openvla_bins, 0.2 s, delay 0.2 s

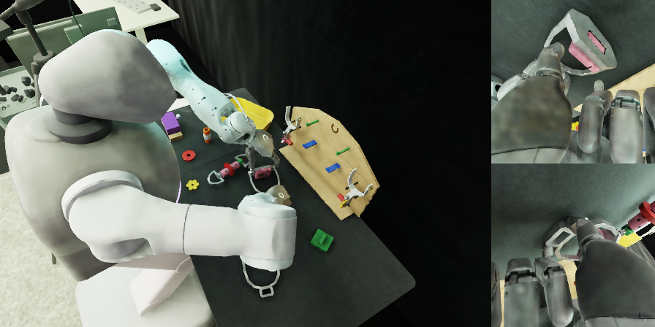R 95 130 1073, -10 25 96, -97 20 -15, 40, tips -52 -72 200, -50 -123 200, -27 -79 96, -7 -82 91, 12 -87 82. L 65 11 1087, -1 61 79, 96 -21 17, 72, tips -59 55 197, -61 142 197, -26 79 97, -7 82 92, 11 86 82. Camera 926, 0 -63 -78

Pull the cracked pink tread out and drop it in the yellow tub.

128 128 128 128 128 128 0 128 128 128 128 128 128 128 128 128 128 128 128 128 128 128 128 130 131 128 128 128 190 128 128 128 128 128 128 128 128 128 128 128 128 128 128 128
